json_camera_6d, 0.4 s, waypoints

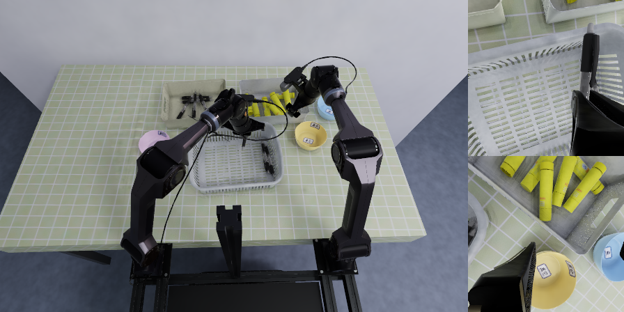R 242 -188 966, -3 17 98, 72 -68 14, 99. L 40 -79 922, 19 29 94, 97 9 -23, 9. Camera 894, -2 -48 -87
{"right": {"position": [0.242, -0.188, 0.966], "rotation": [-0.695, -0.712, 0.105, 0.719, -0.680, 0.143], "gripper": 0.099}, "left": {"position": [0.040, -0.079, 0.922], "rotation": [0.154, -0.953, 0.261, 0.970, 0.095, -0.226], "gripper": 0.009}}

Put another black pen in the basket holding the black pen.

{"right": {"position": [0.249, -0.182, 0.963], "rotation": [-0.699, -0.706, 0.112, 0.715, -0.685, 0.142], "gripper": 0.100}, "left": {"position": [0.004, -0.132, 0.957], "rotation": [0.066, -0.973, 0.220, 0.972, 0.012, -0.235], "gripper": 0.000}}
